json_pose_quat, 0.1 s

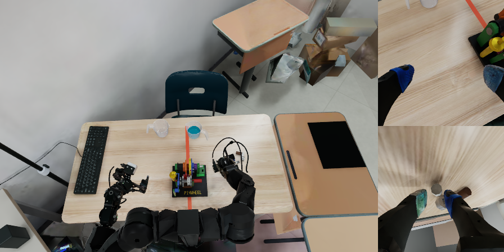R 363 -259 19, 32 -42 -85, 94 26 22, 22. L 265 233 199, 67 -32 -67, -43 -90 -1, 91. Camera -87 -10 1242, 50 0 -87, -3 -100 -2
{"right": {"position": [0.363, -0.259, 0.019], "rotation": [0.266, 0.604, 0.748, -0.066], "gripper": 0.022}, "left": {"position": [0.265, 0.233, 0.199], "rotation": [0.087, 0.891, -0.203, 0.397], "gripper": 0.091}}

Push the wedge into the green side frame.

{"right": {"position": [0.365, -0.261, 0.018], "rotation": [0.266, 0.605, 0.747, -0.067], "gripper": 0.023}, "left": {"rotation": [0.086, 0.891, -0.202, 0.397], "gripper": 0.092}}
